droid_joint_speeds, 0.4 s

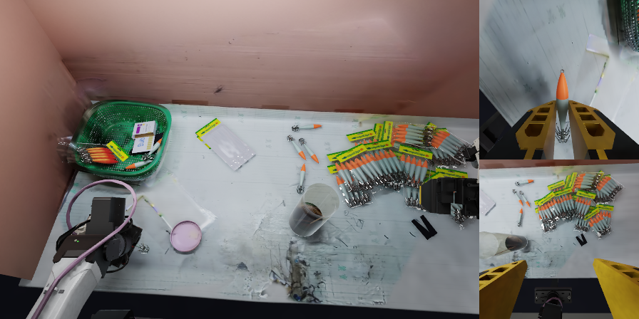R joints -13 77 97 -83 -6 -12, 275 -356 301, 45 0 -89, 1 -100 0, 94. L joints 4 61 34 -45 -8 -63, 210 347 68, 30 16 -94, 90 -38 22, 15. Camera 42 46 804, 50 3 -86, 5 -100 0

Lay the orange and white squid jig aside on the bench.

[0.00, 0.00, 0.00, 0.00, 0.00, 0.00, 0.00, -0.01, 0.29, 0.05, 0.01, -0.01, 0.00, 1.00]
